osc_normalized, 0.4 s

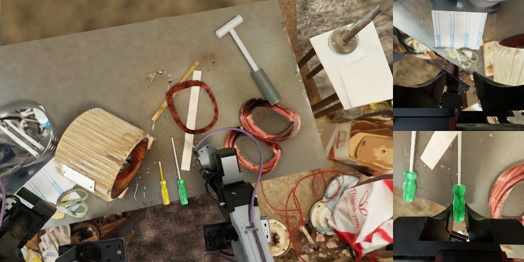R 180 -199 28, 28 20 -94, 52 -85 -3, 28. L 151 309 145, 27 24 -93, 65 -76 0, 73. Camera 219 -134 923, 14 -1 -99, -14 -99 0

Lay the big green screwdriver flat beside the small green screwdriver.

[-0.002, 0.001, -0.024, -0.003, -0.002, -0.003, 1.00, 0.000, 0.000, 0.000, 0.000, 0.000, 0.000, -0.70]
